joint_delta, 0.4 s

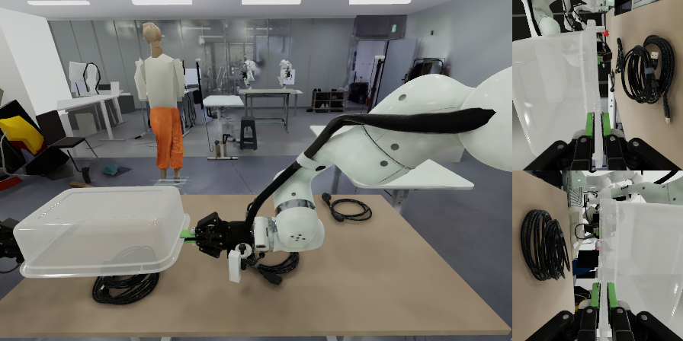R joints 9 21 31 -128 117 116 116, 382 148 135, -7 100 1, 0 -1 100, 7. L joints 19 19 30 -127 -55 60 -110, 363 486 134, 6 -100 0, 0 0 -100, 7. Camera -92 -30 535, 91 0 -41, 0 -100 0

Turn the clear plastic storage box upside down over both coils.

R529516493524457618529493 L467485506478525621510493
